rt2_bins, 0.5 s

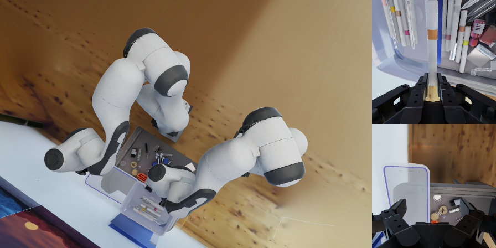R 347 -400 225, 0 0 -100, -100 1 0, 85. L 340 -8 138, 32 29 -90, -94 2 -33, 13. Camera 139 -35 1259, -14 -8 -99, -49 87 0

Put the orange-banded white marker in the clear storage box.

0 128 128 128 128 128 128 0 183 116 127 126 118 127 255
